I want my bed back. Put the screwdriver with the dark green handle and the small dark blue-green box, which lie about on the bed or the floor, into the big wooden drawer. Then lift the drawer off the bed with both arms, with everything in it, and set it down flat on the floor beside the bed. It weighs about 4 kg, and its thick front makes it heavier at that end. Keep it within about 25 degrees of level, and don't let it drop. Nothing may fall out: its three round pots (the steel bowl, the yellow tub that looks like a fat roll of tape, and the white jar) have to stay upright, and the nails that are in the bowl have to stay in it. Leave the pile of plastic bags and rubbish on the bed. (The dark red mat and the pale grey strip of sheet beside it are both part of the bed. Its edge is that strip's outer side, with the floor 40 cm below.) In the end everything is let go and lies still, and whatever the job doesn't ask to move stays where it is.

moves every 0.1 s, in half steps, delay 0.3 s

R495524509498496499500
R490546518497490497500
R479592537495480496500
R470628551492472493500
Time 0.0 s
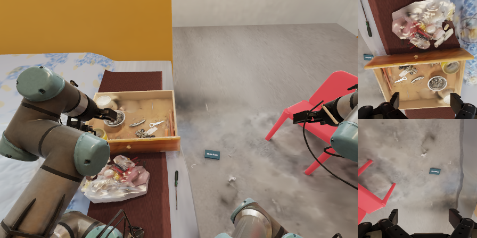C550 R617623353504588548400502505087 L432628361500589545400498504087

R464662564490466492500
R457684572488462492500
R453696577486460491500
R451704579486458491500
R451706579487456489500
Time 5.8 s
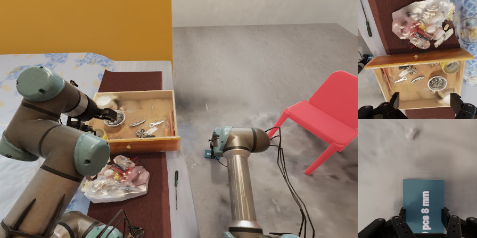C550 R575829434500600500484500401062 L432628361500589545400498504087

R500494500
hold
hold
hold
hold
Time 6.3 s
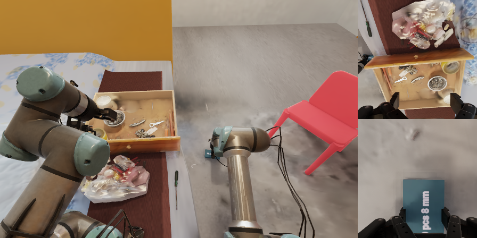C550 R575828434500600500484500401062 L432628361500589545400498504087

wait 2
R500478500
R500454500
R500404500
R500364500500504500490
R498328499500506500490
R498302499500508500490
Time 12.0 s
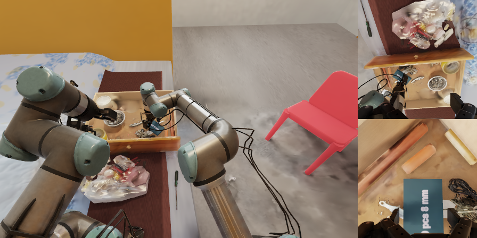C550 R465727429500600499440500420084 L432628361500589545400498504087

R539332408502548501500
R555350366500550500500
R565372334500550500500
R573394316500546500500
R578412302500544500500
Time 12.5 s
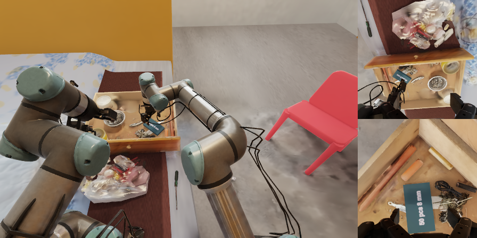C550 R468708424500600500429500429084 L432628361500589545400498504087

R583428294500540500500
R584438290500536500500
R587454287500538500500
R588464285502540501500
R588494285502546501500
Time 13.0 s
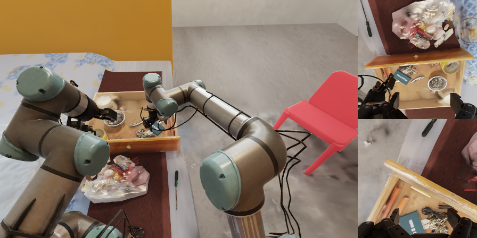C550 R480691394500600500413500450084 L432628361500589545400498504087

R585518286502552501500
R578568307500556500500
R570608325500560500500
R555644364500558500500
R542666398500556500500
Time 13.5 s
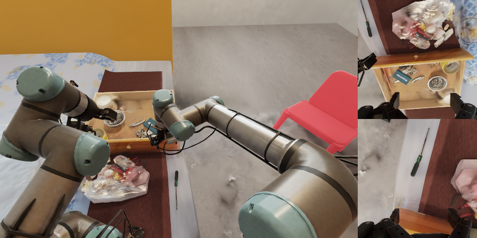C550 R491688365500600500405500469084 L432628361500589545400498504087

R528652433500544500500
R518630458500534500500
R510592476500522500500
R505556485500514500500
R503532492500508500500
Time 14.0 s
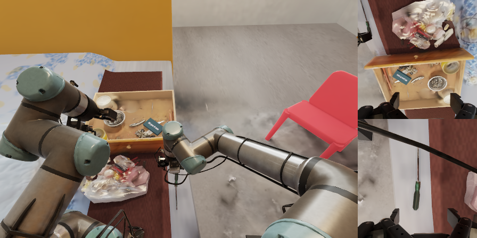C550 R499708346500600500400500497084 L432628361500589545400498504087

R502516494
R501508496
R501504496
hold
hold
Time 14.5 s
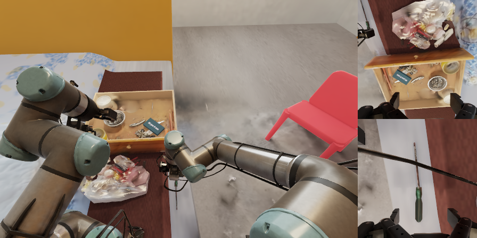C550 R500717344500600500400500505084 L432628361500589545400498504087

hold
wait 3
R503524503500498500487
R508550507500498500487
R510568508500498500478
R512576508500500500478
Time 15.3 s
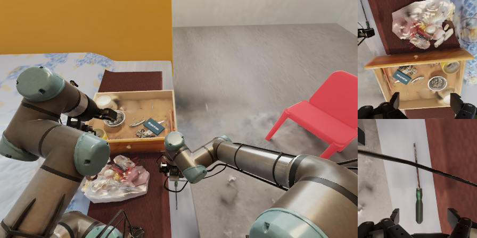C550 R500717344500600500400500505084 L432628361500589545400498504087

R509572505500500500484
R507564504500500500491
R503546503500500500495
R504530501
R502516501500500500460
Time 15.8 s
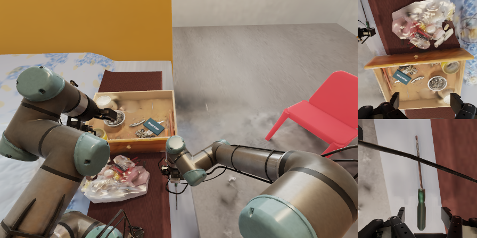C550 R501726344500600500400500504064 L432628361500589545400498504087

R502506501500500500460
R502500501500500500460
R502496501
R501494503500500500460
R502492501500500500462
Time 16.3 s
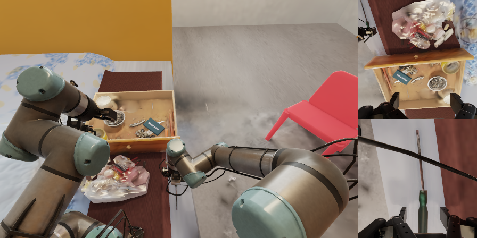C550 R502730345500600500400500504057 L432628361500589545400498504087

R501494503500500500477
R501494503500500500478
R501496503500500500483
R499496504500500500483
R499498504500500500483
